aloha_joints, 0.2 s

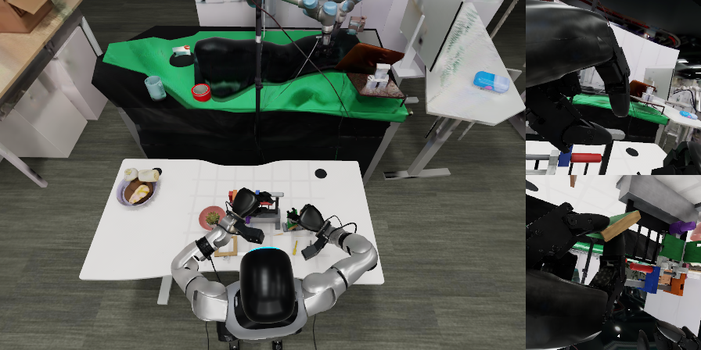R joints -59 -71 102 9 -21 -11 -65, 314 -134 146, 44 39 -81, 32 77 55, 6, tips -8 80 125, 3 95 122, -44 50 62. L joints -45 39 -47 -15 15 15 15, 321 -34 271, 23 -69 -69, -40 58 -71, 22, tips -14 -73 125, -13 -105 125, -52 -47 58. Camera -146 11 1138, 57 -3 -82, -7 -100 -1
[-0.777, 0.683, -0.829, -0.262, 0.257, 0.258, 0.270, 0.22, -0.014, -0.073, 0.125, -0.013, -0.105, 0.125, -0.052, -0.047, 0.058, -1.024, -1.233, 1.780, 0.157, -0.362, -0.191, -1.141, 0.06, -0.008, 0.080, 0.125, 0.003, 0.095, 0.122, -0.044, 0.050, 0.062]

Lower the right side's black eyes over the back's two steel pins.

[-0.777, 0.677, -0.838, -0.266, 0.267, 0.262, 0.271, 0.19, -0.014, -0.073, 0.125, -0.014, -0.105, 0.125, -0.052, -0.047, 0.058, -0.969, -1.238, 1.752, 0.153, -0.256, -0.266, -1.233, 0.00, -0.008, 0.080, 0.125, 0.003, 0.095, 0.122, -0.044, 0.050, 0.062]
